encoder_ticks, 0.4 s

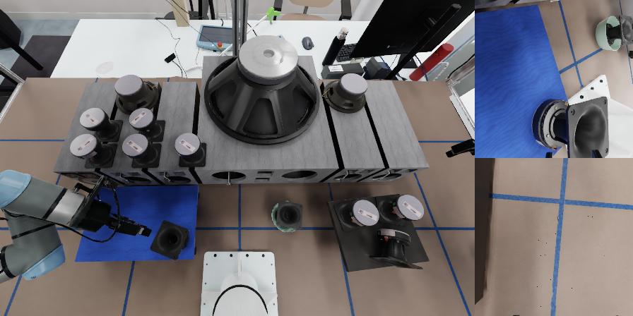R joints 87 -98 99 -86 133 2, 443 -808 186, 0 -3 -100, 7 -100 3, 88. L joints -30 -78 -118 -163 -132 -74, 189 284 207, -24 -66 -71, -24 -67 71, 40. Camera 165 11 811, 39 -1 -92, -1 -100 1
3033,939,3170,1072,3560,2073,88,1709,1164,707,190,544,1207,40

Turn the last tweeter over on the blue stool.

3033,939,3170,1072,3560,2073,88,1756,1139,725,195,590,1206,40
